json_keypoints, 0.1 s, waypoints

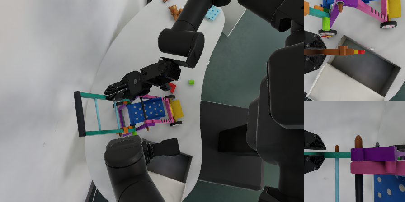R 520 8 261, 80 35 -49, -40 92 0, 12. L 371 181 216, -1 0 -100, -40 92 1, 12. Camera 329 160 963, 5 -23 -97, -98 -21 0
{"right": {"points": [424.8, -33.3, 320.5, 526.8, -6.2, 261.2, 513.9, 23.2, 261.2]}, "left": {"points": [372.5, 180.9, 336.2, 364.8, 195.9, 216.4, 377.4, 166.6, 216.1]}}

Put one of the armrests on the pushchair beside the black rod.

{"right": {"points": [425.1, -33.7, 320.5, 524.6, -0.9, 261.2, 516.6, 17.4, 261.2]}, "left": {"points": [384.5, 157.4, 349.1, 378.9, 165.7, 229.1, 387.1, 147.5, 229.1]}}
